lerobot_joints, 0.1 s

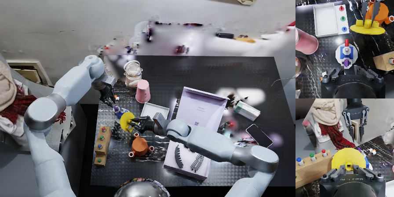R joints -8 52 -58 97 67 -20 -2, 505 85 141, 37 75 -54, 87 -49 -9, 19. L joints -25 -62 90 -51 -33 -5 72, 604 181 135, -9 -23 -97, -92 38 -1, 27. Camera -31 -5 1344, 49 0 -87, 3 -100 1
{"right_j1.pos": -7.6, "right_j2.pos": 51.9, "right_j3.pos": -57.9, "right_j4.pos": 97.5, "right_j5.pos": 66.7, "right_j6.pos": -20.4, "right_j7.pos": -1.5, "right_grip.pos": 19, "left_j1.pos": -25.4, "left_j2.pos": -61.9, "left_j3.pos": 89.8, "left_j4.pos": -50.9, "left_j5.pos": -32.7, "left_j6.pos": -5.3, "left_j7.pos": 71.6, "left_grip.pos": 27}

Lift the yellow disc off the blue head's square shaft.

{"right_j1.pos": -8.2, "right_j2.pos": 52.6, "right_j3.pos": -56.3, "right_j4.pos": 103.7, "right_j5.pos": 72.0, "right_j6.pos": -27.6, "right_j7.pos": 6.4, "right_grip.pos": 0, "left_j1.pos": -25.4, "left_j2.pos": -61.9, "left_j3.pos": 89.8, "left_j4.pos": -50.9, "left_j5.pos": -32.7, "left_j6.pos": -5.3, "left_j7.pos": 71.6, "left_grip.pos": 28}
